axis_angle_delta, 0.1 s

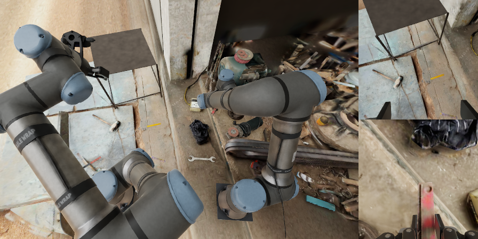R 569 -230 55, 0 0 -100, 44 90 0, 26. L 373 340 515, 46 -1 -89, 0 -100 1, 87. Camera -121 -10 1073, 50 1 -87, 5 -100 2

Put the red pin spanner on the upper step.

right position: -0.4 0.3 0.6; rotation: 0.39 -0.87 0.30 0.1; gripper: 0.0
